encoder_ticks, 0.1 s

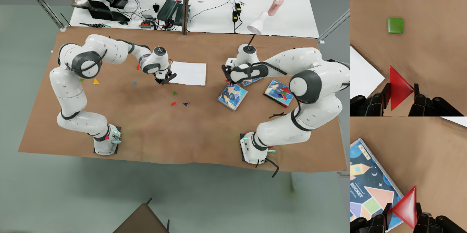R joints 2 9 18 -141 -8 150 -86, 452 -366 79, 0 -1 -100, 92 38 0, 40. L joints -7 31 -36 -120 29 142 78, 433 143 57, 0 -1 -100, -65 76 0, 40. Camera -209 18 1172, 31 2 -95, 6 -100 0
2067,2155,2250,443,1954,3751,1074,40,1969,2395,1637,683,2383,3666,2937,40

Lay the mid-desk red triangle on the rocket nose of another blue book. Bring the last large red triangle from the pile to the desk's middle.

2000,2156,2223,441,1972,3757,926,0,1883,2448,1636,760,2414,3629,2914,0
